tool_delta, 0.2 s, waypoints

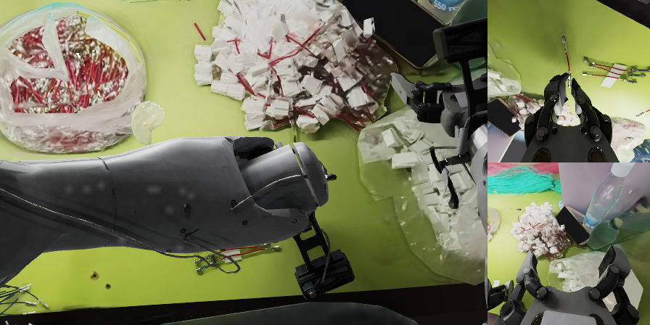R 244 812 307, -20 54 82, 97 -1 24, 121. L 59 969 138, 12 99 2, -91 12 -39, 4. Camera 1007, 0 98 22, 100 0 0

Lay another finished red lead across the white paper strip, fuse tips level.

R500500500 L484581490497495435496
